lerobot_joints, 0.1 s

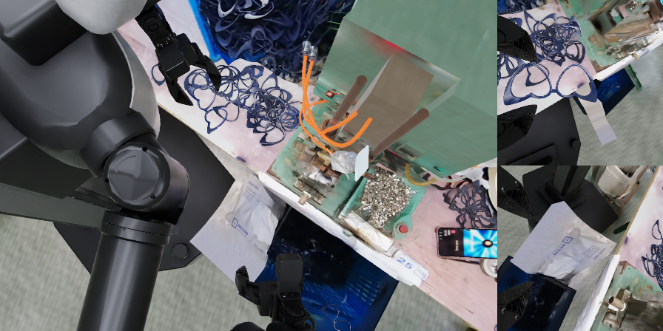R joints 80 -37 -43 -112 -12 -1 60, 50 -438 94, 16 47 -87, 77 -61 -19, 92. L joints -58 44 -91 -146 39 65 -5, 198 -40 154, 2 -54 -84, -96 22 -17, 65. Camera 44 -390 1204, 12 14 -98, 77 -64 0
{"right_j1.pos": 79.9, "right_j2.pos": -37.5, "right_j3.pos": -42.9, "right_j4.pos": -111.9, "right_j5.pos": -12.0, "right_j6.pos": -0.8, "right_j7.pos": 59.6, "right_grip.pos": 100, "left_j1.pos": -57.8, "left_j2.pos": 43.8, "left_j3.pos": -91.3, "left_j4.pos": -145.6, "left_j5.pos": 38.6, "left_j6.pos": 65.4, "left_j7.pos": -5.3, "left_grip.pos": 70}

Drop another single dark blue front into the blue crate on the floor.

{"right_j1.pos": 66.8, "right_j2.pos": -28.1, "right_j3.pos": -30.7, "right_j4.pos": -116.9, "right_j5.pos": -5.5, "right_j6.pos": -5.2, "right_j7.pos": 64.3, "right_grip.pos": 100, "left_j1.pos": -57.8, "left_j2.pos": 43.8, "left_j3.pos": -91.3, "left_j4.pos": -145.6, "left_j5.pos": 38.6, "left_j6.pos": 65.4, "left_j7.pos": -5.3, "left_grip.pos": 54}
